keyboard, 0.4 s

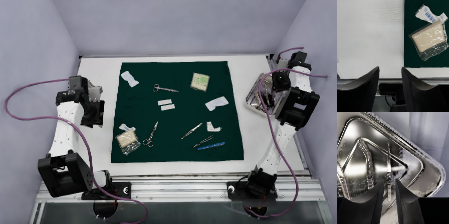R 559 934 663, 2 91 41, 100 -2 0, 19. L -306 811 401, 0 96 28, 100 0 1, 38. Camera 963, 0 87 49, 100 0 0

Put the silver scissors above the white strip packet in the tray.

R> a1 r32 s2
